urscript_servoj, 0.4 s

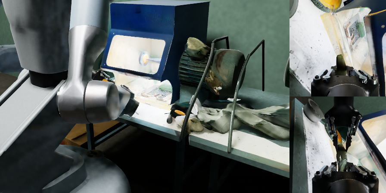R joints -91 70 9 105 -56 15 -1, 332 4 60, 73 63 -28, 54 -27 80, 26. L joints 89 -72 -14 -121 -97 10 -33, 353 52 64, 66 -44 -61, 52 -32 80, 26. Camera -551 -756 516, 76 54 -38, 58 -82 0
servoj([-1.5857, 1.2159, 0.1495, 1.8342, -0.9710, 0.2543, -0.0148]) # right
rq_move(192) # right
servoj([1.5507, -1.2585, -0.2450, -2.1058, -1.6974, 0.1750, -0.5828]) # left
rq_move(190) # left

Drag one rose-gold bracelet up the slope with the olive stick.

servoj([-1.5858, 1.2137, 0.1472, 1.8379, -0.9690, 0.2496, -0.0153]) # right
rq_move(141) # right
rq_move(255) # left
